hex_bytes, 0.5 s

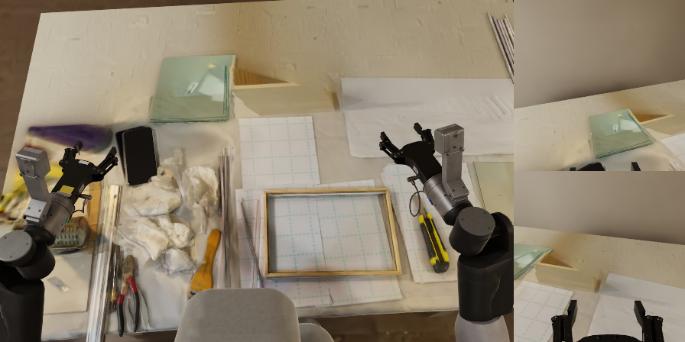R 298 808 480, -28 26 93, 96 1 29, 70. L -354 804 442, 23 26 94, 97 0 -24, 70. Camera 1038, -1 90 44, 100 1 0

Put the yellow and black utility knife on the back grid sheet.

6829247568CD7A27EA260800800800800800800000
